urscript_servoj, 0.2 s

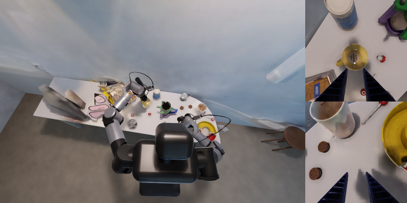R joints -17 -35 34 -120 2 102 22, 347 -290 70, 40 -45 -80, -89 -40 -22, 37. L joints -73 44 -51 -64 78 78 117, 513 146 168, 14 -25 -96, -87 -50 0, 33. Camera -1 53 1270, 40 2 -92, 2 -100 -1
servoj([-0.3029, -0.6154, 0.5955, -2.0891, 0.0307, 1.7840, 0.3836]) # right
rq_move(164) # right
servoj([-1.2764, 0.7618, -0.8877, -1.1184, 1.3666, 1.3634, 2.0363]) # left
rq_move(173) # left

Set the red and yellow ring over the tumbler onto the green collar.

servoj([-0.3126, -0.5739, 0.4129, -2.0402, -0.1216, 1.8774, 0.4273]) # right
rq_move(161) # right
rq_move(170) # left
